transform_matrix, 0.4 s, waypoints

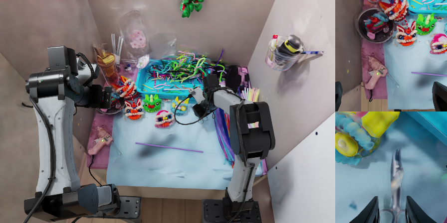R 419 -115 37, 28 23 -93, 63 -78 0, 30. L 277 260 320, 49 0 -87, -1 -100 -1, 98. Camera -106 1 860, 54 3 -84, 4 -100 -1
right matrix: 0.727 0.627 0.282 0.419 0.583 -0.779 0.230 -0.115 0.364 -0.003 -0.931 0.037; gripper: 0.030
left matrix: 0.873 -0.009 0.488 0.277 -0.013 -1.000 0.004 0.260 0.488 -0.010 -0.873 0.320; gripper: 0.098

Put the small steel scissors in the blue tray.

right matrix: 0.746 0.605 0.279 0.421 0.564 -0.797 0.217 -0.120 0.354 -0.005 -0.935 0.017; gripper: 0.031
left matrix: 0.873 -0.009 0.488 0.277 -0.013 -1.000 0.004 0.260 0.488 -0.009 -0.873 0.320
